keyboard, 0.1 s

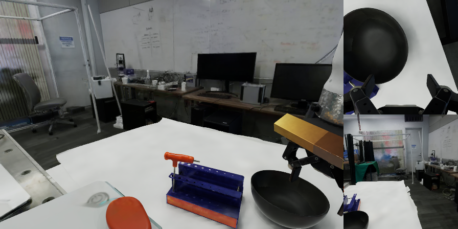R 282 285 301, -3 100 8, 42 9 -90, 88. Camera 407, -1 32 95, 100 3 0

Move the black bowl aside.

> d2 f3 w2 e2
